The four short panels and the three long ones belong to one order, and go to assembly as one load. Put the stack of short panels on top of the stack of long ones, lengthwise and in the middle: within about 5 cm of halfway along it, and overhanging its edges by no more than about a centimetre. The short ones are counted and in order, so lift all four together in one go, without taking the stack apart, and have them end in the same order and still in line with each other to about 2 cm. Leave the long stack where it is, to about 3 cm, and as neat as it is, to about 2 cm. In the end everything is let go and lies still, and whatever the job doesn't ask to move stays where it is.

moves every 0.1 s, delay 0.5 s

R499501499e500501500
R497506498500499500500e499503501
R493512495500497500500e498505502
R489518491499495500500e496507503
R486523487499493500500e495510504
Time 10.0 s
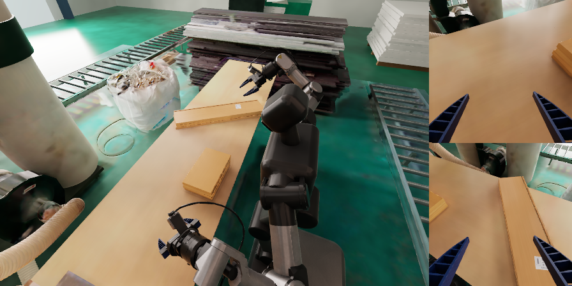C543 R545665551421560489486499599102e635646510 L459697337442558557570500571103e555690289

R483527484499492500500e493513504
R479530479499491501500e492515505
R476533474499489501500e490516505
R474536468498487501500e488516506
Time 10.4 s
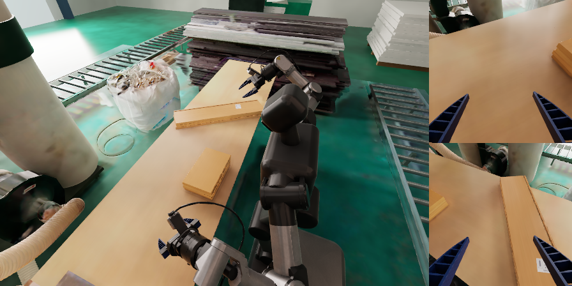C543 R543669549421560486482500598102e634648511 L459697337442558557570500571103e555690289

R472535463498486501500e486516506
R472536458498485501500e485517506
R472535452498484502500e483517505
R473533448498484502500e483516505
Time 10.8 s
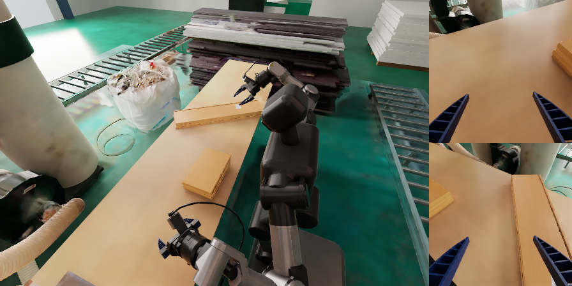C543 R535681541423560476470500595102e631653513 L459697337442558557570500571103e555690289

R475531445499483502500e481515505
R478529443499483503500e480514504
R481526442499483503500e479512504
R485524442499483502500e478510504
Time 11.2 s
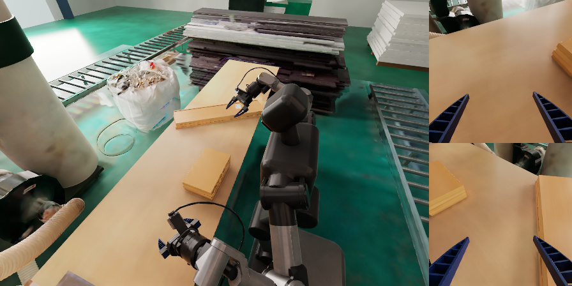C543 R524696525429557459451501587102e625659515 L459697337442558557570500571103e555690289

R488521444499483502500e478508503
R492519447499484502500e480507502
R496516452499486502500e482506502
R498513456500488502500e485504501
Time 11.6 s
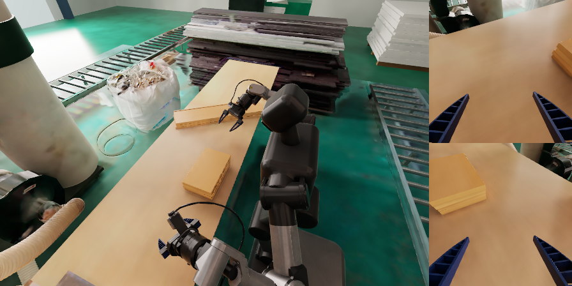C543 R515708503439555443431500573102e617665517 L459697337442558557570500571103e555690289

R500511463500490502500e487503501
R501509471500491502500e489502501
R501506479500493501500e491502500
R501503487500496500500e494501500
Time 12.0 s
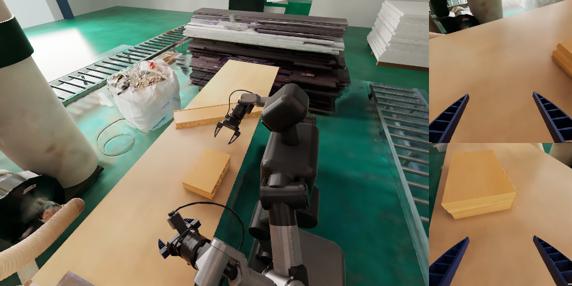C543 R511716482452552430417498556102e609668518 L459697337442558557570500571103e555690289

R500501494e498500500
hold
hold
hold
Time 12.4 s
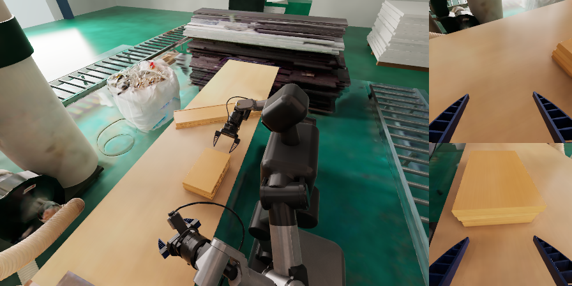C543 R512720470459552425411496545102e605669518 L459697337442558557570500571103e555690289

hold
L500501503500501500500e498500500
L500505512501505499500e493501501
L500509524502511499500e486502503
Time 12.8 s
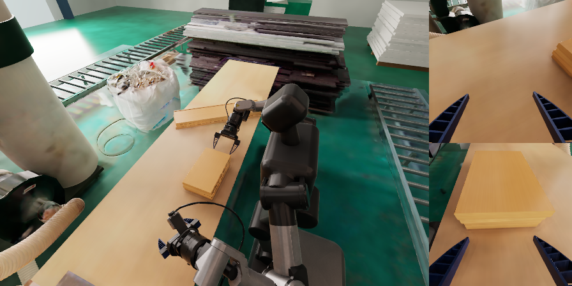C543 R512720469461552424410496544102e604669518 L459697337442558557570500571103e554691290

L501512535502516499500e480503504
L503515544503520499500e474503506
L506516551504524498500e470502508
L510517553504526498500e466500509
L512516553503527500500e466498511
L515516552503527501500e465497512
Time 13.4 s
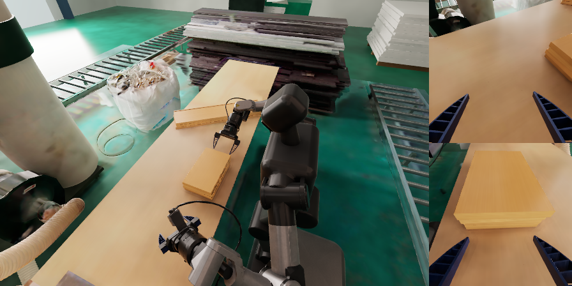C543 R512720469461552424410496544102e604669518 L459700346451557566579499561103e549691291

L517516547503526501500e466494513
L517516541502525501500e467492513
L516515534502523501500e468490513
L514514527502521502500e471488513
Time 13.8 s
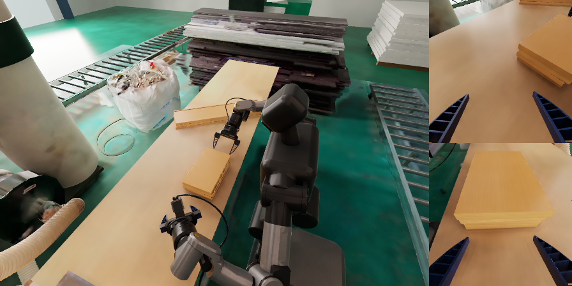C543 R512720469461552424410496544102e604669518 L463707367479554582596496528103e537691294

L511514520501518502500e475488512
L508512514500514503500e479488510
L506510509500512503500e483489508
L503508505500509502500e486490507
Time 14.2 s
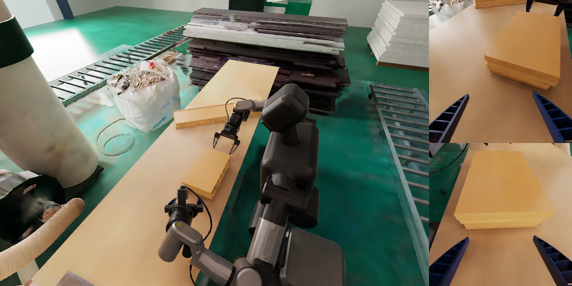C543 R512720469461552424410496544102e604669518 L470714384508550586600498491103e524689299

L501506503500506501500e490492505
L501503501500503501500e494495503
Le498498501
hold
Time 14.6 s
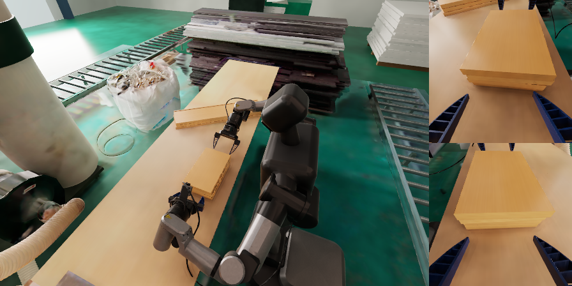C543 R512720469461552424410496544102e604669518 L474719390525549583595503469103e516684303

hold
hold
hold
R498504497499499499500 L500504502499501499500
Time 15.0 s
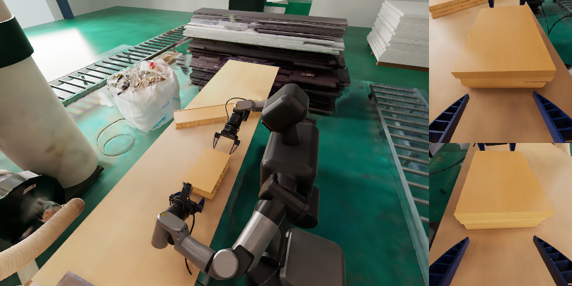C543 R512720469461552424410496544102e603669518 L475721391529550582593504464103e512682305

R495509494499498498500 L500509504499502498500
R493511494499497498500 L499511506499503498500
R492510494499497498500 L500511506499503498500e490495509
R493508495 L500508506e491492506
R495508493 L501509505
R496509492 L503510508
R497508493 L503509509
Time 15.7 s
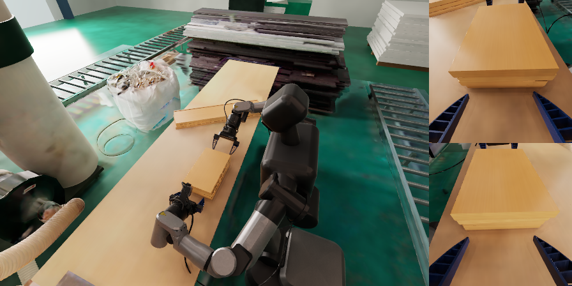C543 R510723466464552422409498541102e600672517 L475723392532550580592502462103e511682307

R497505492 L504507509e496497502
R496505491 L504505510e496495501
R497503491 L504503508
R497500493 L504501507
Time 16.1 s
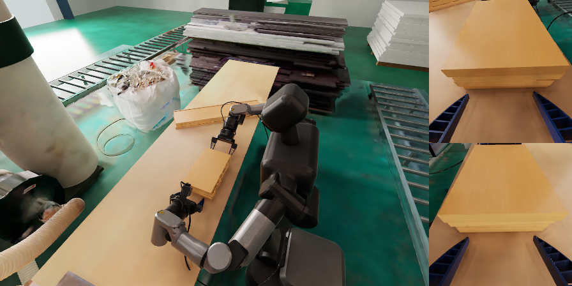C543 R508727464465552422409500540102e596675516 L475727395533550580592501461103e508682309

R497499494 L503499506
R498499494 L503499506
R500499496 L504499506
R501497496 L506498508e497495500
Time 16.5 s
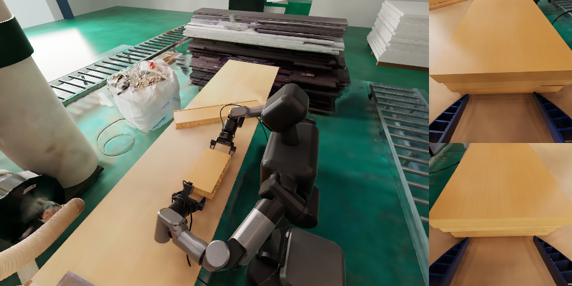C543 R506729460465552422409500540102e595677516 L476729398534550580592501461103e508681310

R502497497 L508498510e498495500
R503497497499499500500 L510497511
R504496497 L511496512
R502495496 L510496510502501498500
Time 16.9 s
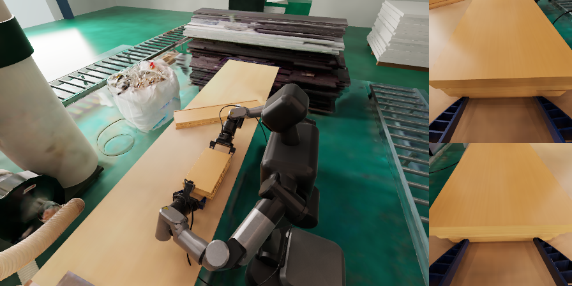C543 R506729459465552422409499540102e595677515 L477729399533551579592501461103e508681309

R502495496 L509496510502501498500
R503495496 L510496510502501498500
R504495496 L510496510502501498500
R504495496 L510496510
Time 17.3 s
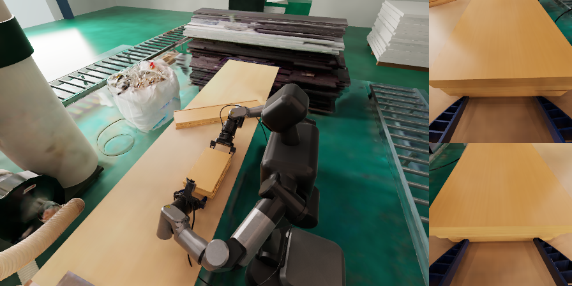C543 R507729461466554423408499540102e595676516 L478729401532552579592501462103e508679308

R504495496 L510496510
R503495495 L509496509
R502495495 L509496509
R503495495 L510496509
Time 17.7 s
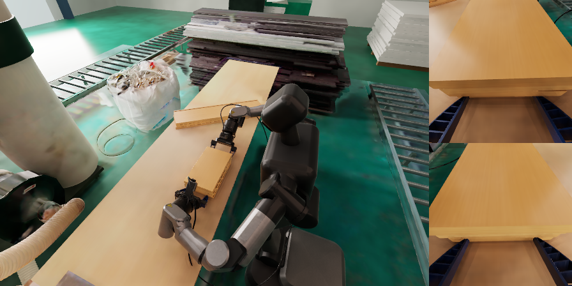C543 R508729462466554423408499540102e596675516 L479729402532552579592501461102e508679308

R504495496 L510496510
R504495496498499500500 L510496510
R504495496 L510496510
R503495495 L509496509
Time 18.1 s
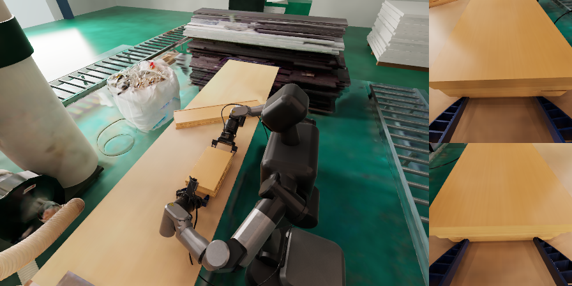C543 R509729463466554423408499540102e597675516 L480729402532552579592501462102e508679308

R501495494 L508496508
R500495493 L507496507
R500495493 L506496507
R500495493 L506496507
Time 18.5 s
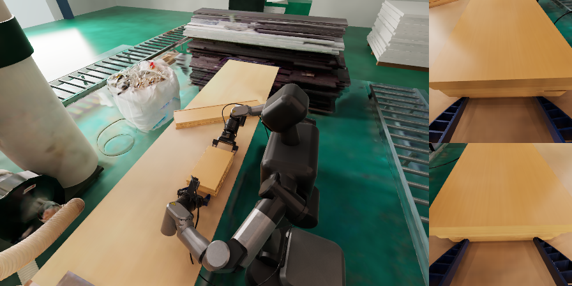C543 R511729464466554423408499540102e598674516 L482729404533552579592501461102e509679307

R500495493 L506496507
R500495493 L506496507
R500495493 L506496507
R500495493 L506496507
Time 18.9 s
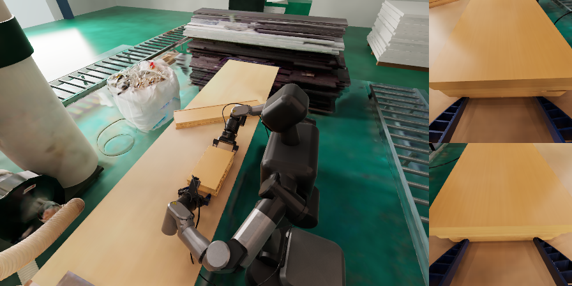C543 R511729464466554423408499540102e599674517 L482729404532552579592501462102e509679307

R503495495 L510496509
R506495498 L513496511
R510495501498498500500 L516497513502500498500
R511496502 L518497514
R500500500500500500500 L500500500500500500500
R500500500500500500500 L500500500500500500500
R500497498 L497498500
R501498500 L497499500
L497499500
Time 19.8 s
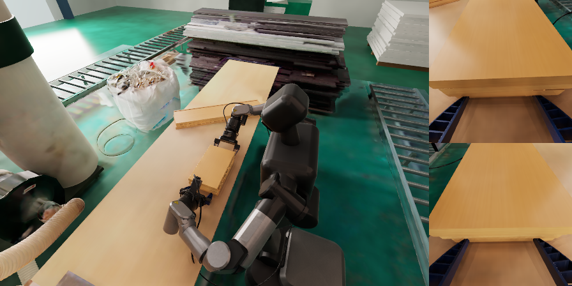C543 R514728465467553422408499538102e600673517 L485729406532552579593501462102e509679307

hold
hold
hold
R500499499498500500500 L500498503502500499500
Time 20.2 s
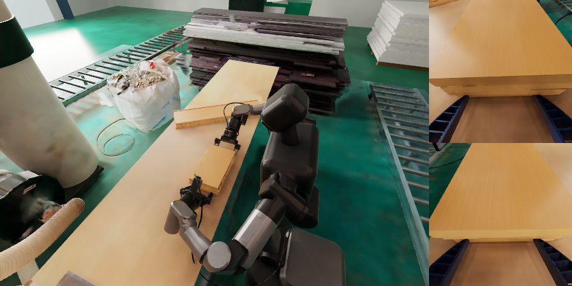C543 R514729465467554422408499538102e600673517 L484730405532552579593501462102e509679306

R500499499497500500500 L501498504503501498500
R500499499 L502498503
R501499499 L502498503
R502499500 L504498505
R504499501 L505498506
R506499502 L507499507
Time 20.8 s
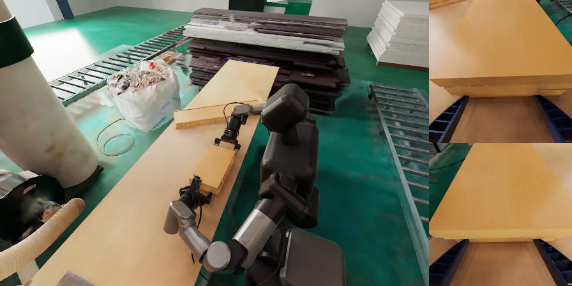C543 R514728465467552421408500538102e600674517 L484729406533550580592500462102e509680307

R507499502 L509499507
R508500503 L511499508
R509499504 L513500508
R509499504500499499500 L514500508500500499500
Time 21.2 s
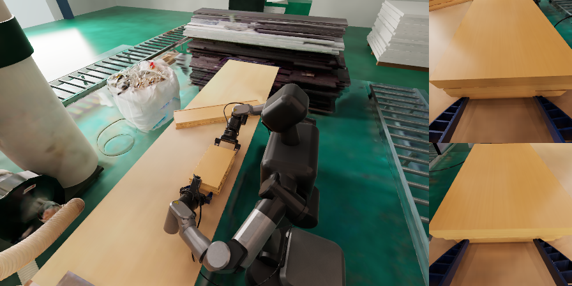C543 R514728466467552421408500538102e601674517 L485729407533550580592501462102e509680307

R509499504 L514500508
R508499504 L514500508
R509499504 L514499509501500499500
R509499504 L514499508
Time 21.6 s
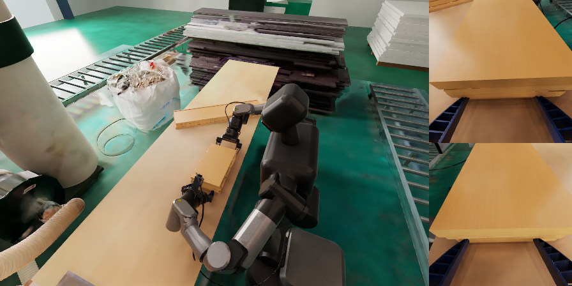C543 R517728468467552421408499538102e603672517 L487728409532550580593501462102e510680307

R509499504 L514499508
R508499504500499500500 L514500509
R508499505 L514499509
R509499505 L514499509501500499500
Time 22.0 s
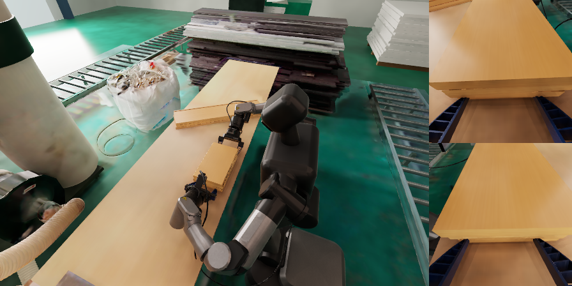C543 R521728471468553421407500537102e605671517 L491729411531551580593501463102e510680306

R509499504 L515499508
R509499504 L515500508
R509499504 L514500508
R509499504500500499500 L514499508
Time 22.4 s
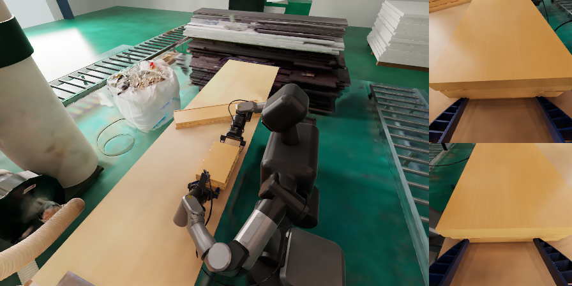C543 R524728473469553421407499537102e607669518 L494729414531551580593501463102e511680305

R509499505 L514499509500500499500
R509499505 L514499509
R508499504 L514498509
R508499504499499499500e501490502 L514498509
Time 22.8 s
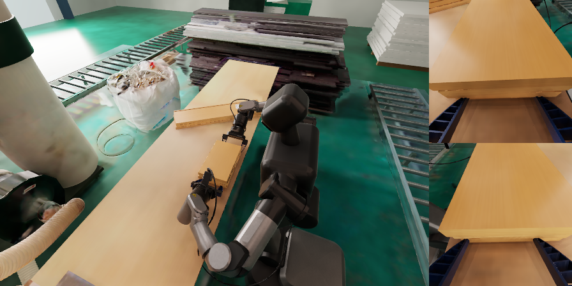C543 R527728476469553421407499536102e610668518 L498729416531550581593501464102e511680305

R509499504e501490502 L514498509501500499500
R509499505 L514497509
R509499504 L514497509
R508499504 L513497509
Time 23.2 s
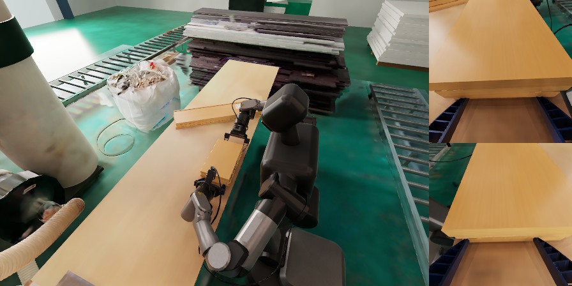C543 R531729479469554422407499536102e611666518 L502729419530551580593501464102e511680305

R508499504500500500500 L513497509
R509499505 L514497509501500499500
R509499505 L515498509
R509499504500499499500 L514498509
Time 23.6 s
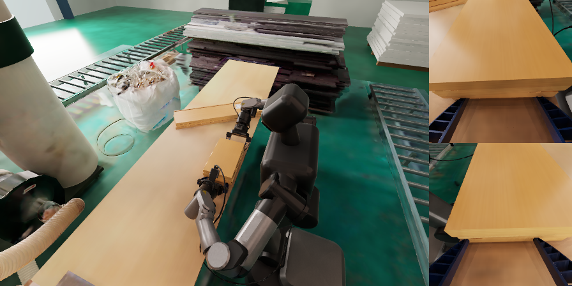C543 R534728481470554421406500535102e612663518 L506729421530551581594500465102e511680305

R509499504e500491501 L513497509
R509499505 L514497510502500500500
R509500505 L514497510
R509500505 L514497509
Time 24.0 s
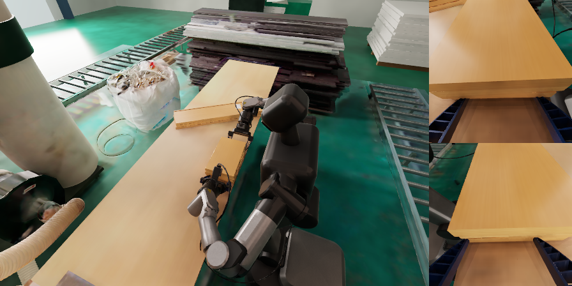C543 R537728484470555422406499535102e614661518 L510729423530551581594500466102e510680306

R509499505 L514497509
R509500505 L514497510
R509500505500499499500 L514497509
R510499505e499490501 L515497509501500499500
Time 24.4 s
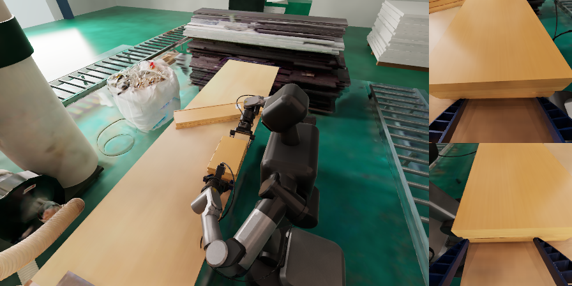C543 R541728486471556422406499534102e615658518 L513729426529551581594501466102e510680307

R510499505e499489501 L515497509
R510500505 L515497509
R509500505500499500500 L514497509
R510500505 L514497509
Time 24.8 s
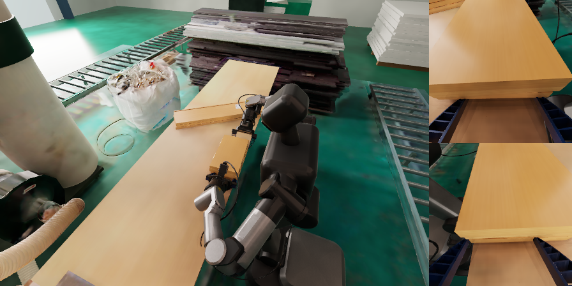C543 R544728489471556422406500534102e616657518 L516729429528551581594501467102e509681308

R510499504 L514496508
R506499502 L511496506
R506499502500499499500 L510497506
R506500503 L511497507
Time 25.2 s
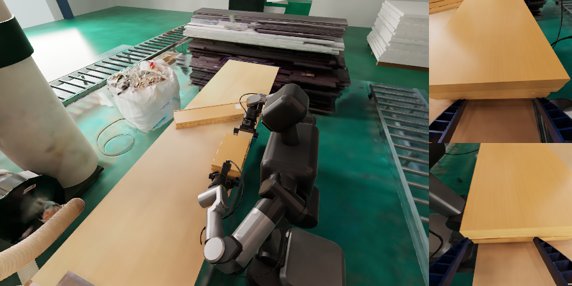C543 R547728492472556422406499534102e616654518 L520729431528551581595500468102e508682309

R506500502 L511497506
R506500501e498492501 L511496506501500500500
R507499502e498492501 L511497506
R507499502 L511497506
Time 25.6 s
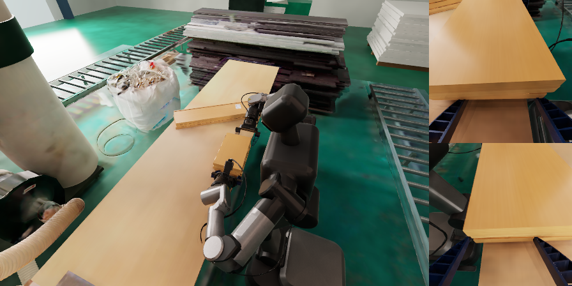C543 R550728494472556422406500533102e616653518 L523729433528551581595500467102e508683311

R505499501 L509497505
R505499500 L509497504
R505499500500499500500 L510497504
R505500500 L510497505
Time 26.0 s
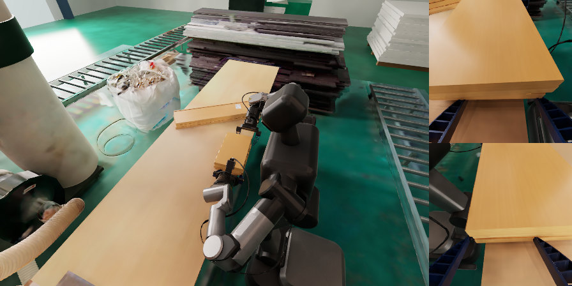C543 R552728495472557422406500533102e616652518 L525729435527551582595501468102e508684312

R505499501 L510497505
R505499500 L509497504
R505499500 L509497504
R505499500 L509497505
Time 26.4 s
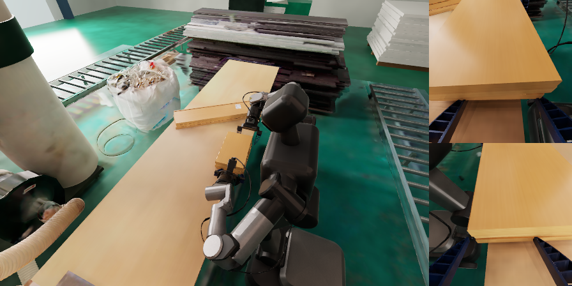C543 R553728496473557423406499533102e616651518 L527729436527551582595501468102e508686313

R505499500 L510497505
R503499499 L508497504
R503499499e496495501 L508497504
R504499500500499499500e496494501 L509497504
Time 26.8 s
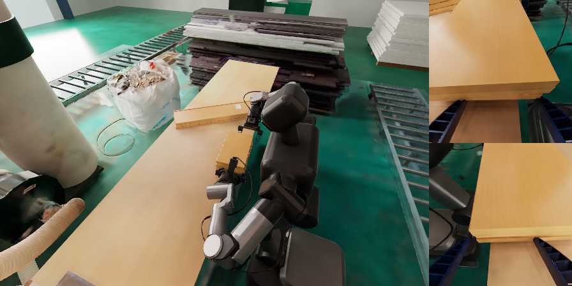C543 R555729498473557423406499533102e616650518 L528729437527551582595501468102e508687314

R504499499 L508497503
R502499498 L506497502
R501499497 L505497502
R501499497 L505497502
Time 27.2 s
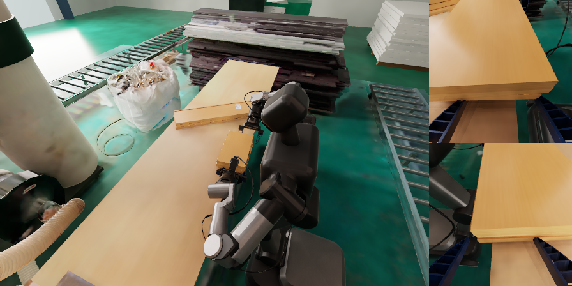C543 R556729498472557423406499533102e616650518 L529729438527551582595501468103e508688315

R501499497 L505497502
R501499497 L505497502
R501499497 L505497502
R501499497 L505497502
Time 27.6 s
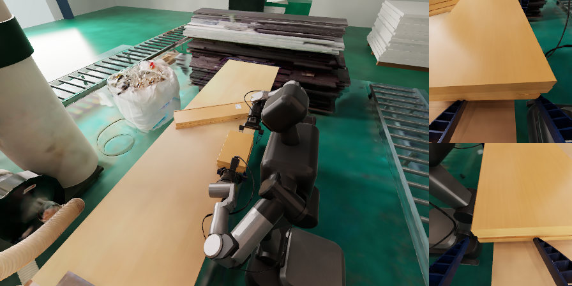C543 R557729499473558423405500533102e615649518 L530729438527551582595501468103e509689315

R501499501499498500500 L502498500502499499500
R501500505 L498499498
R494501507 L493500499
R489501508 L488501501
R486500506 L485501502
R486500506 L487501502
R486500505 L488500503
R485500505 L489500503
R485500504 L489500504
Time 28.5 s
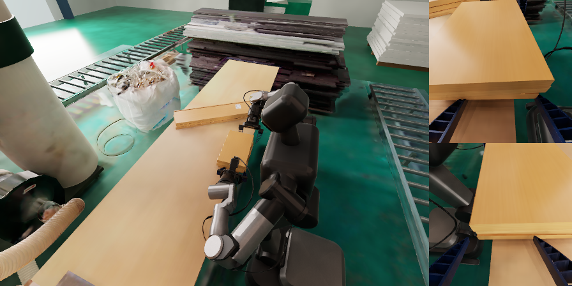C543 R555729501475557422405500531102e614653519 L529729438527549583595500469103e509688314

R490500503e489499502 L493500503
R492500501e490497502 L494499504
R492502502 L494499505
R492501499 L496499506
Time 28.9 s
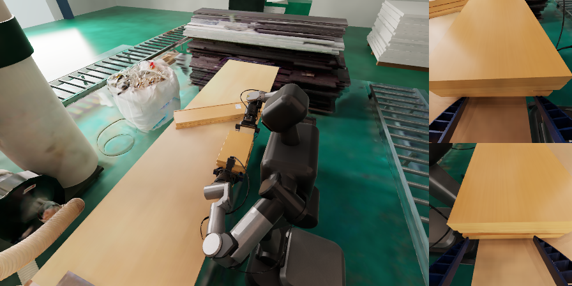C543 R549729503475557422405500531102e610656519 L524729439527549583595500469103e507687315

R496500496 L500499506
R500499495 L502499505
R501498494 L504498505
R504498493 L507496504
